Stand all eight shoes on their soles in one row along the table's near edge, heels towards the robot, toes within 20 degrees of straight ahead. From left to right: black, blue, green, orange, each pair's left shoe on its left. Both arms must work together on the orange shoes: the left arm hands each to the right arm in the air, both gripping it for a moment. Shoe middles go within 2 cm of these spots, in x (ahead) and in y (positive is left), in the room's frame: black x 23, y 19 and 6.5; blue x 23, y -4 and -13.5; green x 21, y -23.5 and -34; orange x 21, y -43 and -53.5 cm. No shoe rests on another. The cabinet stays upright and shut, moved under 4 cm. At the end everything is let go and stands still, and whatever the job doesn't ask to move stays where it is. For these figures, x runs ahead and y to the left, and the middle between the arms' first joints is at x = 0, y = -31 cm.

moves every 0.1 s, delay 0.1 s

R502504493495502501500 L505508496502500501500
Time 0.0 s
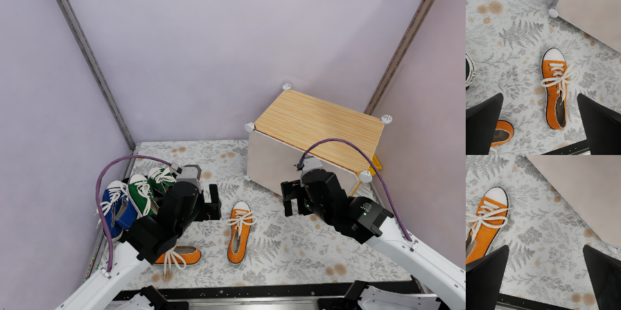C548 R548659347480560578597498526087 L478659344525550583596477485087

R505508486491504502500 L510516492505500502500
R509515473482509504500 L518529485510500504500
R512518464475512506500 L523532483516499503500
R514520457470515507500 L528536483522497502500
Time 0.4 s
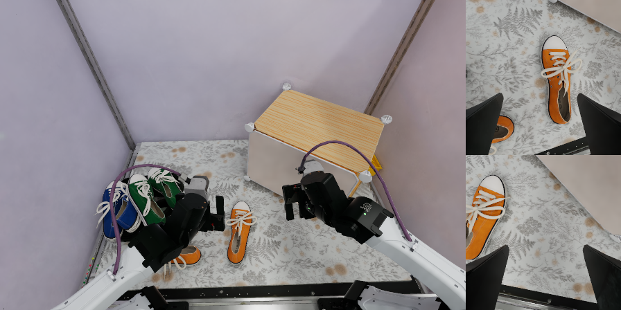C548 R550663343483568572597500522087 L482669338527552581596483479087

R515520453468517508500 L531537484526494500500
R515519455470517507500 L531532487527492499500
R513516458472515507500 L530526490526490496500
R509510467479512506500 L525515496524489493500
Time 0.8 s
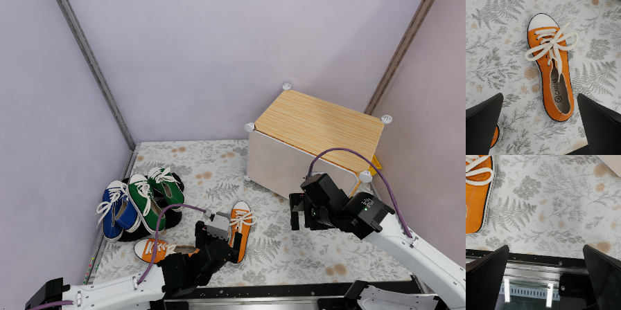C548 R555670331489585551599508507087 L493689328529542586595499469087

R506506475484509505500 L521509497521489491500
R502501484490506504500 L515498500518490489500
R501499490494504503500 L512492501515491489500
R501498495496503502500 L506488503511493491500
